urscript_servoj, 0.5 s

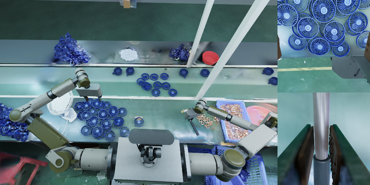R joints -19 33 -113 -105 -79 -143, 404 -373 66, -1 1 -100, 35 -94 -1, 14. L joints -21 34 -112 -108 101 -57, 406 371 334, 0 0 -100, -1 -100 0, 84. Camera -113 35 1261, 54 2 -84, 4 -100 0
servoj([-0.3281, 0.5742, -1.9787, -1.8374, -1.3853, -2.4969]) # right
rq_move(212) # right
servoj([-0.3706, 0.5880, -1.9605, -1.8817, 1.7706, -0.9964]) # left
rq_move(0) # left

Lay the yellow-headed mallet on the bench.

servoj([-0.3476, 0.7508, -1.9237, -1.8809, -1.4130, -2.3717]) # right
rq_move(255) # right
